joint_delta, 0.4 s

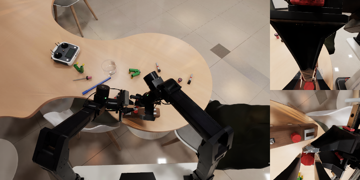R joints 31 110 101 -60 -26 -144, 347 -11 158, 0 54 -84, 1 84 54, 22. L joints -23 104 65 1 63 39, 347 0 142, -2 -96 -29, -100 2 0, 22. Camera 48 6 877, 48 -1 -88, -3 -100 -1

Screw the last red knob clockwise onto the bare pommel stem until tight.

R501498498500502500490 L500500503495498506541
